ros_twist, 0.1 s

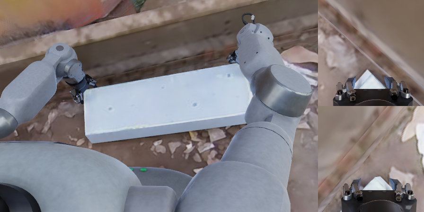R 635 -309 42, 28 5 -96, -53 -82 -20, 67. L 511 261 41, 7 6 -100, 84 -54 3, 65. Camera 6 -197 1080, 41 16 -90, 8 -99 -14

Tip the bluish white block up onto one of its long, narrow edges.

right_twist: {linear: {x: -0.006, y: 0.004, z: -0.006}, angular: {x: 0.08, y: -0.01, z: -0.02}}
right_gripper: {position: 0.053}
left_twist: {linear: {x: -0.004, y: -0.012, z: -0.003}, angular: {x: 0.02, y: 0.01, z: 0.05}}
left_gripper: {position: 0.053}
